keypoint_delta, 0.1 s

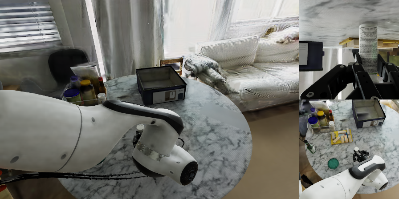R -51 542 520, -43 40 81, -88 0 -47, 28. Camera 602, -1 57 82, 100 2 0

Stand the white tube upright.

R501500500473500486523500512
